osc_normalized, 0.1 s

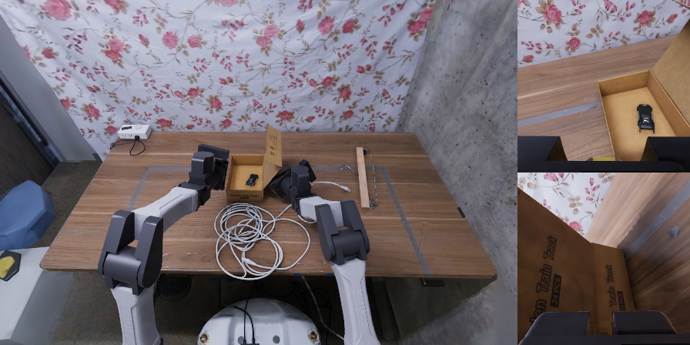R 608 -22 61, 81 49 -31, -7 -45 -89, 0. L 555 145 135, 89 -14 -44, -20 -97 -11, 21. Camera -100 -29 837, 70 3 -71, 3 -100 -2

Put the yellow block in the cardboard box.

[0.000, 0.000, 0.000, 0.000, 0.000, 0.000, 0.96, 0.083, -0.046, 0.006, -0.030, -0.020, 0.054, 1.00]
